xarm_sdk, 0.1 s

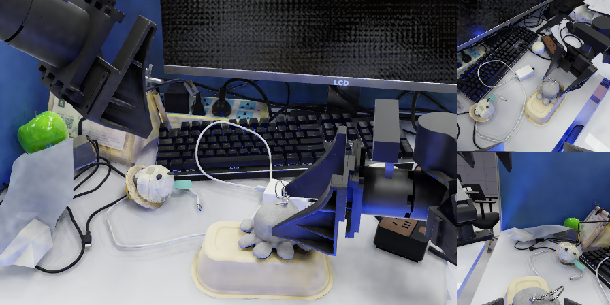R 225 -49 100, 14 99 -5, 99 -14 4, 74. L 158 127 266, 51 -59 -63, -76 -66 0, 74. Camera -344 -25 541, 84 7 -53, 9 -100 0
right.set_servo_cartesian([225.2, -48.8, 100.5, 141.2, -86.3, 120.8])
right.set_gripper_position(850)
left.set_servo_cartesian([158.1, 126.8, 265.8, 179.9, -51.3, -49.0])
left.set_gripper_position(850)

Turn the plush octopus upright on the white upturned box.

right.set_servo_cartesian([225.9, -58.7, 132.1, 161.6, -80.9, 100.3])
right.set_gripper_position(845)
left.set_servo_cartesian([158.0, 126.8, 265.8, 179.8, -51.3, -49.0])
